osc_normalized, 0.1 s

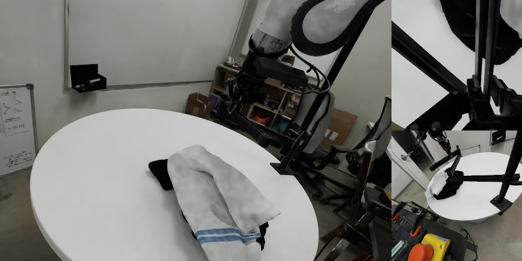R 587 -110 241, 15 -9 -98, 61 79 2, 18. Camera 383 453 408, 44 -80 -41, -78 -56 27

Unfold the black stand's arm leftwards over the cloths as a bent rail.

[-0.067, 0.112, 0.000, 0.004, 0.003, -0.015, 1.00]
